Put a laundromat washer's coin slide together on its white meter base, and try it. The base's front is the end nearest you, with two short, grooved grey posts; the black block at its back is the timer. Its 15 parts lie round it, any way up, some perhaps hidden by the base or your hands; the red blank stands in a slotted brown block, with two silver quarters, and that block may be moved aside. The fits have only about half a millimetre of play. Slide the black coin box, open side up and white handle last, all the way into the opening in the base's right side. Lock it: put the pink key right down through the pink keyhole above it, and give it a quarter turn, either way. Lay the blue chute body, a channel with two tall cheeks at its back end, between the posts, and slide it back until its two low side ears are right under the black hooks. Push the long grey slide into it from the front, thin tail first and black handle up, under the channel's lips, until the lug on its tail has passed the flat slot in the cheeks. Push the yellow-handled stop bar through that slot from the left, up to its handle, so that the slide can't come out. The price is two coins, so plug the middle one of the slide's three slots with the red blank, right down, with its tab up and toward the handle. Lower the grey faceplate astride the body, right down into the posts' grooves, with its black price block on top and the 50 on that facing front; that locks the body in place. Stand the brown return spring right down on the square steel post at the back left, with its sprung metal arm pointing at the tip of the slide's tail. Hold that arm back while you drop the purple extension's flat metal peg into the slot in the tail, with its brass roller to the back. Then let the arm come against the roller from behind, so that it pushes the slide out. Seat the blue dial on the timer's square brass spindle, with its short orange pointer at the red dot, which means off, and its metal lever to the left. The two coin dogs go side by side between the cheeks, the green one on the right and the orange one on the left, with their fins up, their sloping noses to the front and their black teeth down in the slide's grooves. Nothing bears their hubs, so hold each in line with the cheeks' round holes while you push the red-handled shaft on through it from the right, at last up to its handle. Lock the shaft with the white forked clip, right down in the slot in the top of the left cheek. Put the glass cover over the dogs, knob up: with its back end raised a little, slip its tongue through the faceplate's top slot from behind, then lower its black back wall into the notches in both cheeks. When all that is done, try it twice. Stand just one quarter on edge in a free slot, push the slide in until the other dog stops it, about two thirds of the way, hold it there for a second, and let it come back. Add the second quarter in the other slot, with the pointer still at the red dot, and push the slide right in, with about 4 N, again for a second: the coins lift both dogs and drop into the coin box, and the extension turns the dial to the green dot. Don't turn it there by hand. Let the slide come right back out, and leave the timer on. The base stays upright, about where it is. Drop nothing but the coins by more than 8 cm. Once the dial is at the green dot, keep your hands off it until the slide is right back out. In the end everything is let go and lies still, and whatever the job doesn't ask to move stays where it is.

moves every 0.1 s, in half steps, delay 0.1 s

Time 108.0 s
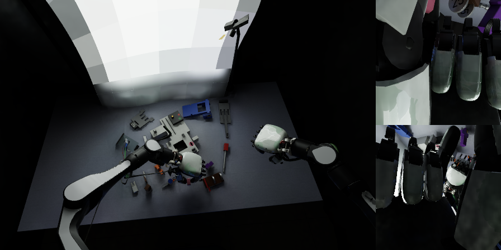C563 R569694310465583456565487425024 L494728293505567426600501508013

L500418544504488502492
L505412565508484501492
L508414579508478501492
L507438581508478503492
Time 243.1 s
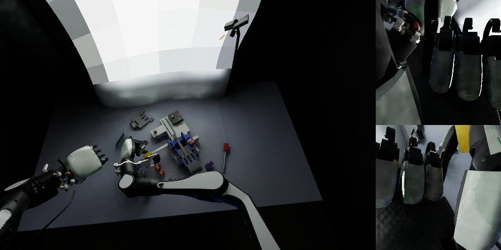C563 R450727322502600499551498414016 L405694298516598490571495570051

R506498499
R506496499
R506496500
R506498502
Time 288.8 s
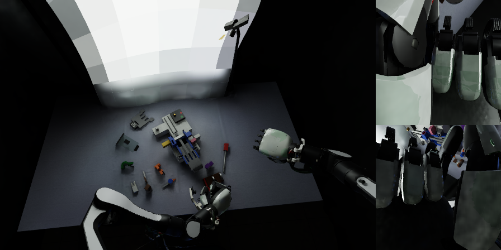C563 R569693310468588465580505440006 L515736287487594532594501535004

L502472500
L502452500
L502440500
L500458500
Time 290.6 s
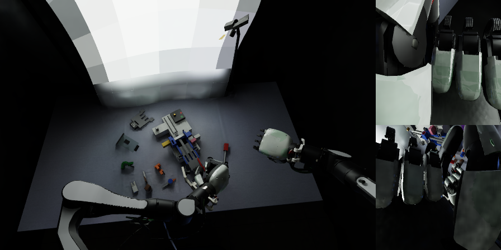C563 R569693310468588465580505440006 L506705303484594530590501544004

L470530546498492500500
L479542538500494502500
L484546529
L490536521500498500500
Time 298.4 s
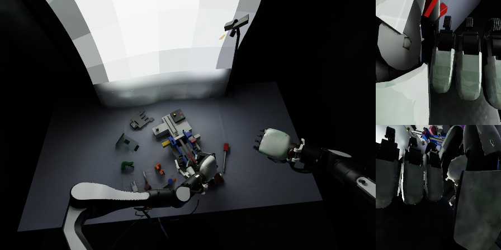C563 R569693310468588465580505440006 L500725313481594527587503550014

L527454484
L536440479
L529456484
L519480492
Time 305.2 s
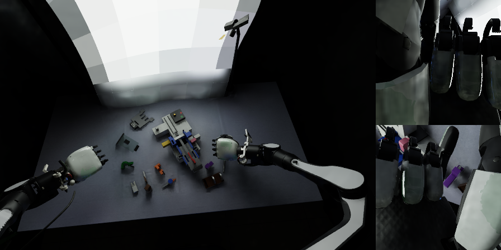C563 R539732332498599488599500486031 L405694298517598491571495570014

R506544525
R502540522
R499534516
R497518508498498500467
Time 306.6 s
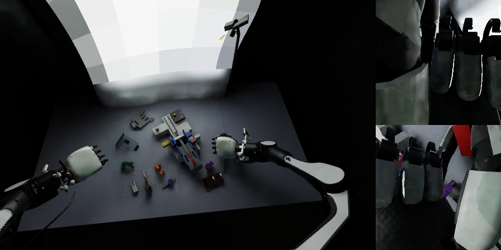C563 R540738336499599487599499486018 L405694298517598491571494570014

R504436502
R506450504
R505472506
R504492504
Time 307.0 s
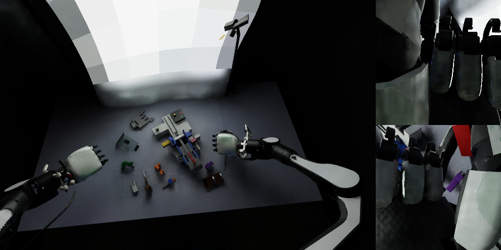C563 R540730337498599487599500486018 L405694298517598491571494570014

hold
hold
hold
R498496506500504498490
R497492514500510494490
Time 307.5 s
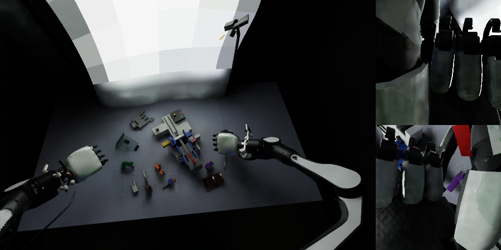C563 R540730337499599487599499486018 L405694298517598491571494570014

R483480533501524490490
R474472550503534488490
R470466572505546490490
R471468582504556494490
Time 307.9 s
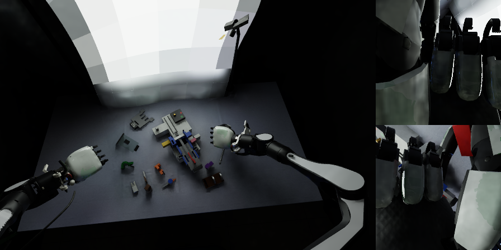C563 R539727343504599485594491467018 L405694298517598491571494570014

R469476580506560502490
R464486575505560508490
R463496557501560514490
R458498549503554516490
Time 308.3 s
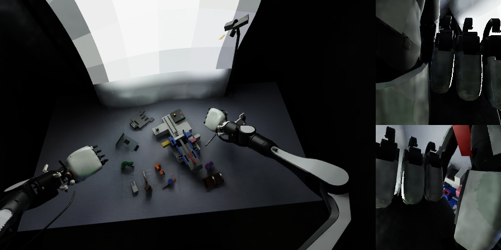C563 R535724356494599484572493431018 L405694298517598491571494570014

R455494538509534509490
R452496518505524506490
R467498505502512504490
R480500502
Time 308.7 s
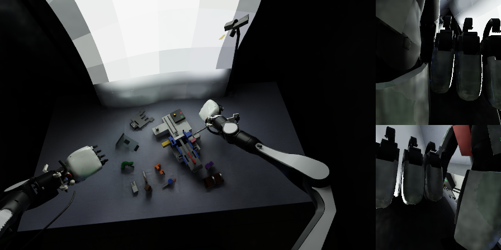C563 R528723362484598490554500416018 L405694298517598491571494570014

R494500503
R502500504
R502498504
R500498502
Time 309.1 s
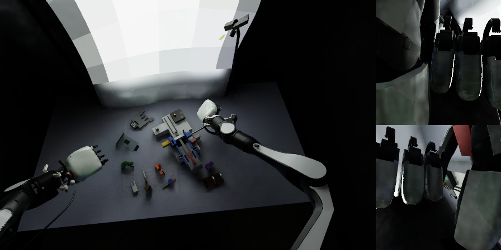C563 R527723362484598490553500415018 L405694298517598491571494570014

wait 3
R502500502
R504498502
R506496502
R506494500496500500490
R506496500
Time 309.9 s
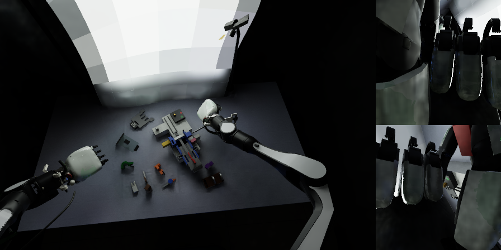C563 R527723362485598489553499415018 L405694298517598491571494570014

R504496502
R504498502
R504498500
hold
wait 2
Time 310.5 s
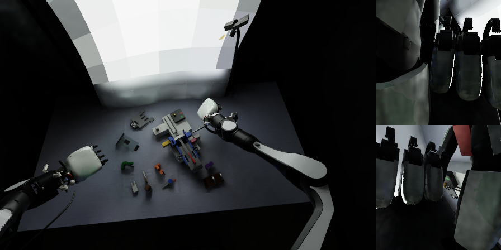C563 R528722363484598488552498415018 L405694298517598491571494570015

hold
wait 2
R496502496500498502490
R495506494
R493506493
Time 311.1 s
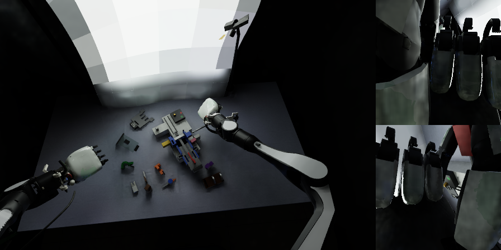C563 R528722363483598488552499415018 L405694298517598491571494570015

R489506491
R483504493500498502490
R481502492
R484502495
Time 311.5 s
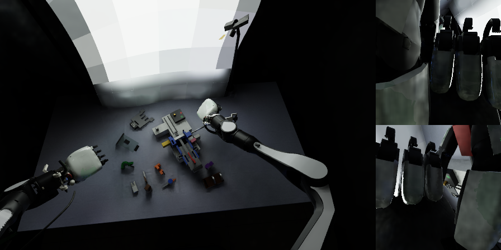C563 R526722362482598489552500415018 L405694298517598491571494570015

R487502493
R485502493
R487502493
R487502493
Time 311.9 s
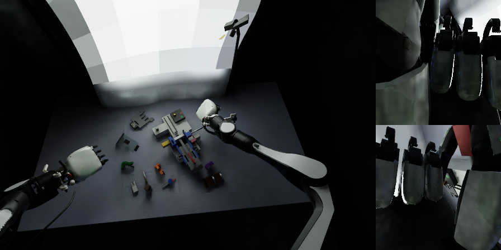C563 R526723362483598489553500415018 L405694298517598491571494570015

R488502495
R490502495
R490502495
R490502495
R490502497
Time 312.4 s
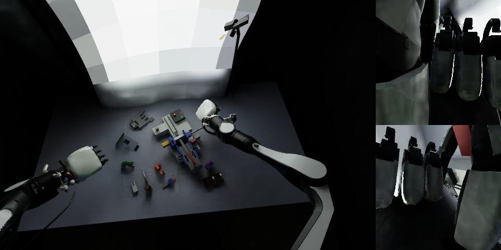C563 R525723361483598489553500415018 L405694298517598491571494570015

R492502497
R494500498
hold
hold
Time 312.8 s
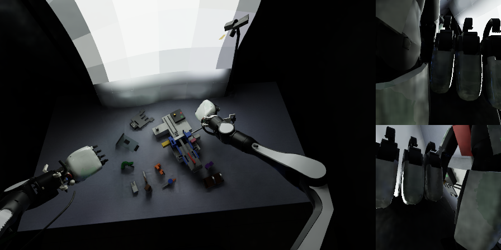C563 R525723361483598489553499415018 L405694298517598491571494570015

hold
R496500498500498500507
R494500498
R490500495
R487500493500500502500
R489500493
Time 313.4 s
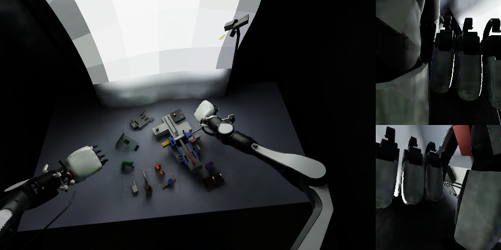C563 R522723360482598488554500416018 L405694298517598491571494570015

R492500495
R492500495
R496500498
hold
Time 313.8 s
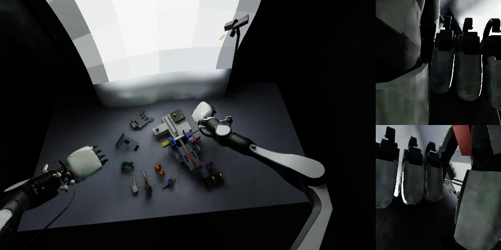C563 R520723359481597488554500416018 L405694298517598491571494570015

R506498502
R506498502
R506500502
R504500502
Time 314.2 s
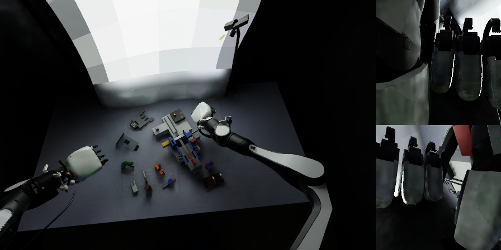C563 R520723358481598488554500416018 L405694298517598491571494570015

R504500502
R504500502
hold
L503506506499496494500
L505514512495492490500
L510530519490482479506
L514544525486474471506
L520562528479464462508
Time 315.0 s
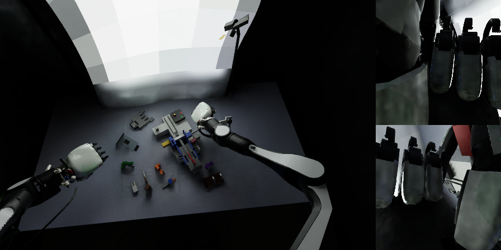C563 R520723358481598488554500416018 L408697301532594488562489578016

L524572528475460458507
L525576532476460454508
L527576532478460454507
L529576533478458454507
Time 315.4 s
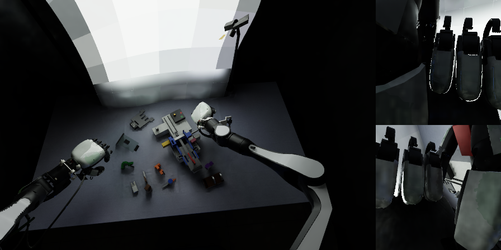C563 R520723358481598488554500416018 L411708307559580487537488592019

L529576533476458452506
L529576533476460454506
L527578532476460454505
L521552518484476473505
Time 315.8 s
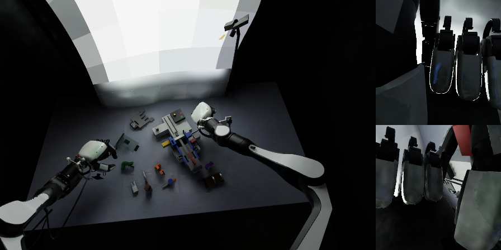C563 R520723358481598488554500416018 L417722314586551500502498600022

L510528503495492492500
L502506500
hold
hold
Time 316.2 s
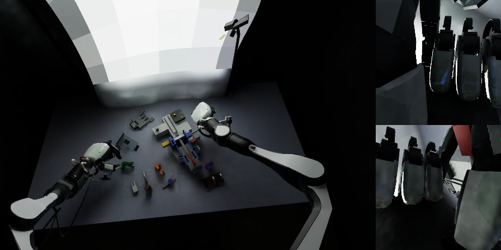C563 R520723358481598488554500416018 L419726314588547501498501600022

hold
L506508502
L514516505
L524530504
L530542500500500500500
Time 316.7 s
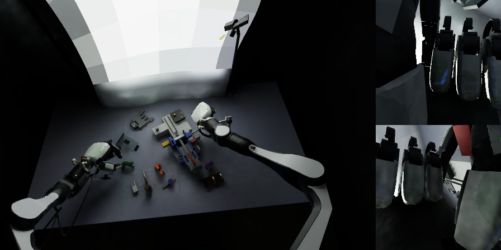C563 R520723358481598488554500416018 L420728316588548502498499600022

L528540498
L524532498
L514518499500500498476
L506508500500500498476
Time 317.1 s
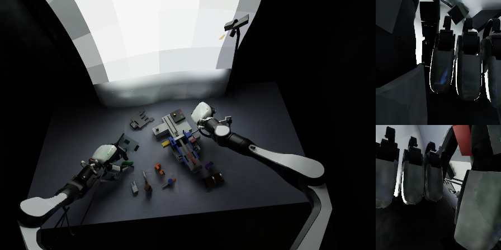C563 R520723358481598488554500416018 L424734315588548502498500600016

L500502502500500500486
L498500500500500500495
L500500500500500500495
L500500500500500500495
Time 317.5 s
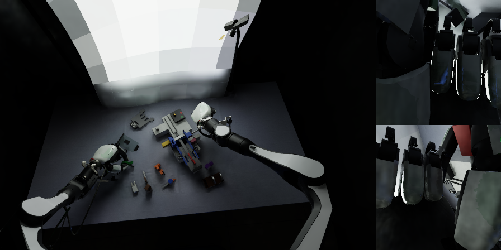C563 R520723358481598488554500416018 L424734315588548502498500600009

L500498498
L500496498
L500484498
L500472498
L498452500
L498438502
L496456502
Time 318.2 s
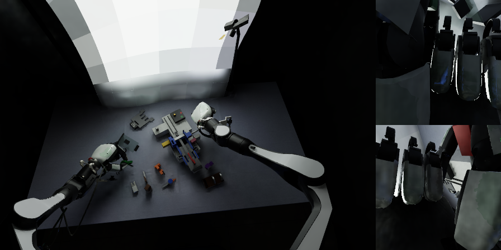C563 R520723358481598488554500416018 L424727315588547502498500600009

L496478502
L498496500
hold
hold
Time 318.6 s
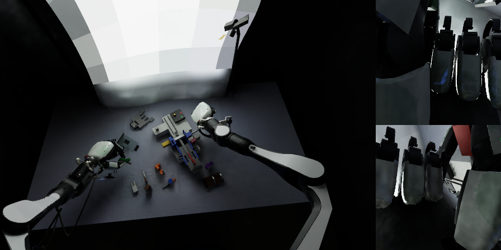C563 R520723358481598488554500416018 L423724316588548503498499600009

hold
R500500500500500500517 L510494501500504500496
R500500500500500500517 L520488504500508502496
R500500500500500500511 L543470512503520506496
R500500500500500500507 L557456519505526508496
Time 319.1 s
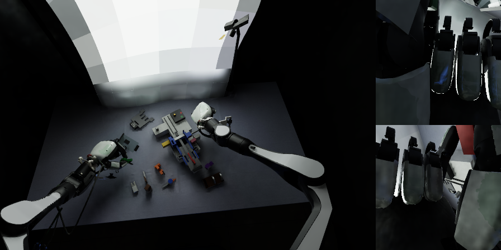C563 R520723358481598488554500416023 L427723315587549498503500600009

R506498502496502506506 L574446522507534509496
R512498505493502511505 L584448523507538511496
R513496507488502523505 L582454527511538513496
R515494509481502531500 L576460528511538515496
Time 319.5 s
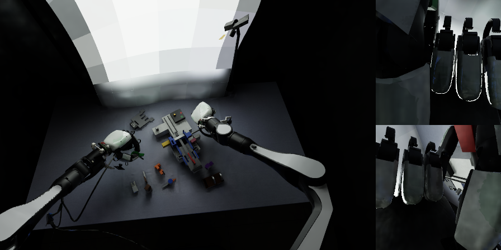C563 R519723358473595482554500416025 L444711320581554478529496596009

R519498510479502534500 L580470527511540515496
R517500507477504538500 L582478531513540517496
R514500505477502536500 L594486532513544517496
R512502505475498532500 L604492533515548517496
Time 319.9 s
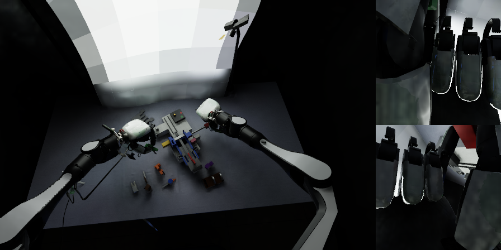C563 R518723357446578468551501414026 L460706325568562461553495585009

R517502509480494526500 L616504534513552515496
R509502507477500534500 L622512530511554515496
R506502504477500536500 L618522528511552513496
R506504504477500536500 L614526526509548511496
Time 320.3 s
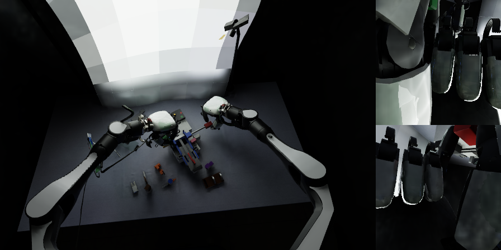C563 R520722358431558456553499415026 L480707332546572447578496562009

R506506504488500521500 L589538517505536508496
R504508502 L567546510503526506496
R498504498 L538530501500514504496
R496502498 L514514499
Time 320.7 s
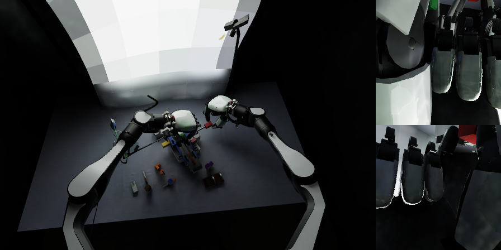C563 R522723359426549454553500415026 L492714334532575443588498547009

hold
hold
hold
hold
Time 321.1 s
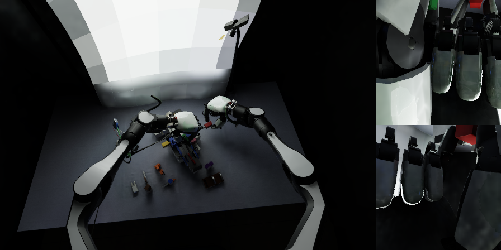C563 R521723359426549453553500415026 L493715334531575442589499546009

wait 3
R500500498
hold
R500504496
R497506492
R497506492498500498495
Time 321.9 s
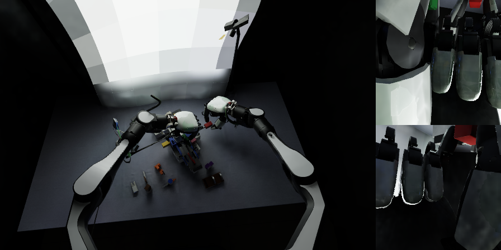C563 R520724358426549453553500416026 L493715334531575442589499546009

R498502496498500498495
R502498500500500500493
R502498500502500500495
R502498500500502500493
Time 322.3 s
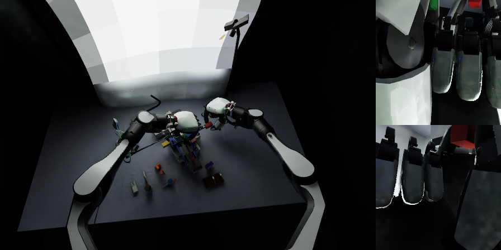C563 R520724357427549453554499416022 L493715334531575442589499546009

R502498500500502500493
R502500500500500500493
R500500500500500500494
R500500502500500500494
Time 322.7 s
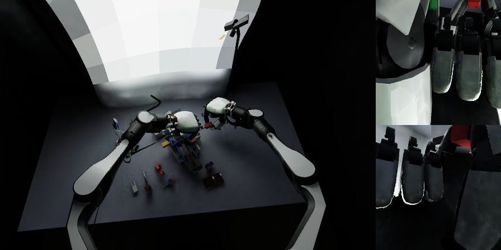C563 R520724357426549453553499415018 L493715334531575442589499546009

R500500500500500500495
R500500500500500500495
R500500500500500500507
hold
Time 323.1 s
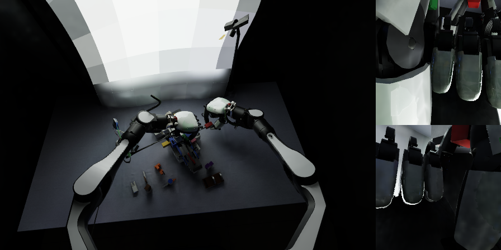C563 R520724357426549453553499415018 L493715334531575442589499546009

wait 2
R498498500
R498496502
R503494506502500498500
R507492509
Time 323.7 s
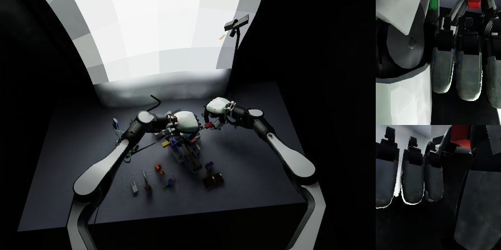C563 R520724357427550453554499416018 L493715334531575442589499546009

R509492509502500498500
R511492511502502496500
R507494507
R502494504
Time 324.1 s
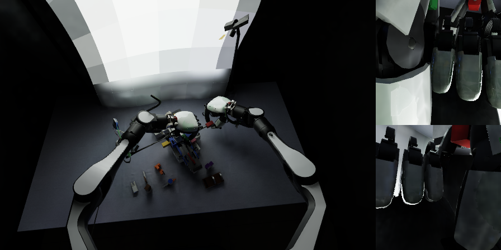C563 R521723358428552453554499416018 L493715334531575442589499546009

R504496504
R502496504
R502496502
R502496502
R502498502
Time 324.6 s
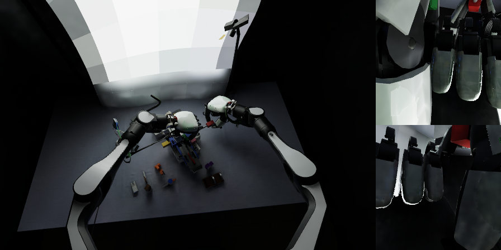C563 R522723359428552454554499416018 L493715334531575442589499546009

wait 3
L498500500
L496502502502498500496
L498506504
L498512504504496498496
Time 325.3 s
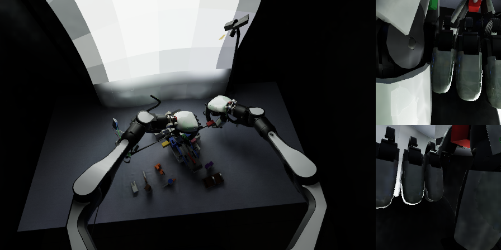C563 R522723359428552454553499415018 L493715334531575442589499546009

L502516504
L502518500
L502512500
L504512500
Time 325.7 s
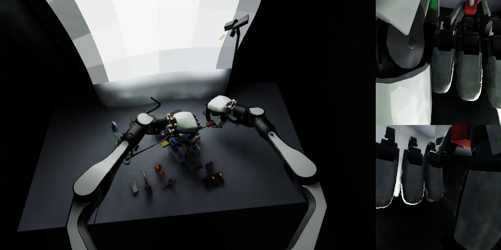C563 R522723359428552454553499415018 L493717335533576444588497548009

L504514500
L500510500
L500506500
hold
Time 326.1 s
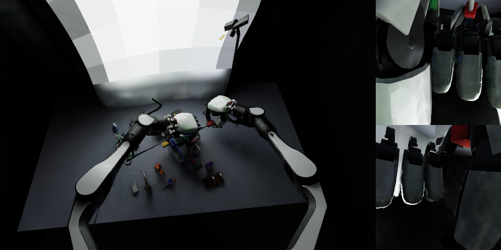C563 R522723359428552454553499415018 L493719335533576444588498548009

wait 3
R494500500500498500500
R488502497500496502500
R484502495
R479502492
R479504490498496502500
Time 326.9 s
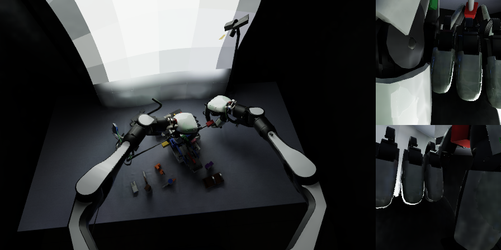C563 R521723359428552454553499415018 L493719335533576444588497548009

R481502492
R483500493
R483498491
R485498493
